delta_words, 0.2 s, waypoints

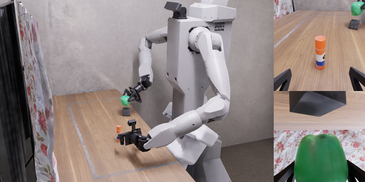R -80 786 1986, -72 44 -53, 58 -4 -82, 73. L -64 821 1518, -50 17 85, 86 0 50, 88. Camera 918, 0 34 94, 100 0 0

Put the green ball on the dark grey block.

R right 5 down 11 away 7 tipaway 0 close 6 L near 1 tipaway 1 open 2
